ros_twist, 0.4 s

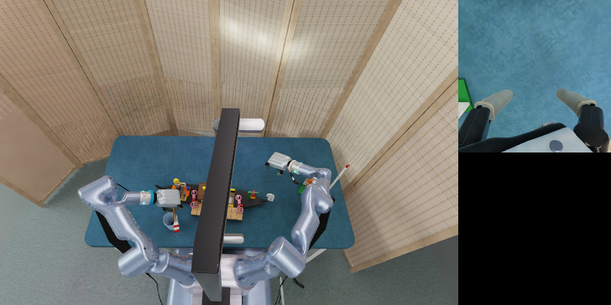R 513 -279 138, 0 1 -100, 59 81 0, 51, tips 3 64 133, 5 135 140, -7 87 84, -25 86 81, -44 91 80. L 272 221 155, -19 -5 -98, 27 -96 0, 10, tips -1 76 134, 1 112 140, 11 83 87, 29 83 82, 48 89 80. Camera -164 -31 1333, 55 0 -83, 2 -100 2

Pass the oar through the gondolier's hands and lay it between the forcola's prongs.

right_twist: {linear: {x: 0.000, y: 0.000, z: 0.000}, angular: {x: 0.00, y: 0.00, z: 0.00}}
right_gripper: {position: 0.055}
right_thumb: {thumb_x: 0.000, thumb_y: 0.000, thumb_z: 0.000}
right_index: {index_x: 0.000, index_y: 0.000, index_z: 0.000}
right_middle: {middle_x: 0.000, middle_y: 0.000, middle_z: 0.000}
right_ring: {ring_x: 0.000, ring_y: 0.000, ring_z: 0.000}
right_little: {little_x: 0.000, little_y: 0.000, little_z: 0.000}
left_twist: {linear: {x: 0.003, y: -0.026, z: -0.002}, angular: {x: -0.01, y: 0.02, z: -0.29}}
left_gripper: {position: 0.000}
left_thumb: {thumb_x: 0.000, thumb_y: 0.000, thumb_z: 0.000}
left_index: {index_x: 0.000, index_y: 0.000, index_z: 0.000}
left_middle: {middle_x: 0.000, middle_y: 0.000, middle_z: 0.000}
left_ring: {ring_x: 0.000, ring_y: 0.000, ring_z: 0.000}
left_little: {little_x: 0.000, little_y: 0.000, little_z: 0.000}
